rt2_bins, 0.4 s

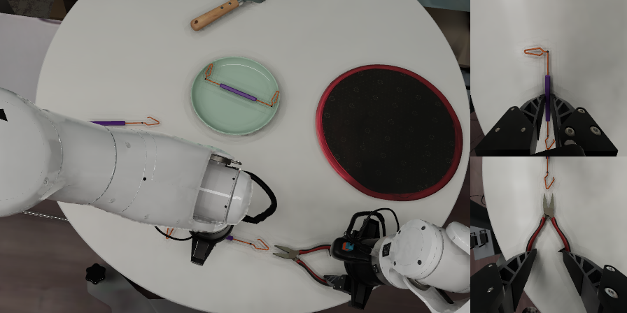R 270 -217 14, 10 32 -94, 96 -29 0, 49. L 332 -1 16, 0 0 -100, 96 -29 0, 7. Camera 148 0 865, 36 -5 -93, -2 -100 5

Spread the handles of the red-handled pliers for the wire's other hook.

0 129 128 130 128 128 128 153 128 128 128 128 129 128 255
